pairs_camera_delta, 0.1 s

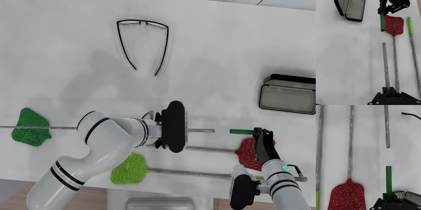R 263 76 770, 3 -48 88, 3 -88 -48, 11. L 29 67 777, 37 6 93, -2 100 -6, 9. Camera 860, -2 5 -100

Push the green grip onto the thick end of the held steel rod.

R: position x=-20 y=-3 z=-3 rotation rx=+1.0 ry=+0.6 rz=-2.0 grip=-11 | L: rotation rx=+0.1 ry=+0.0 rz=-0.1 grip=-9
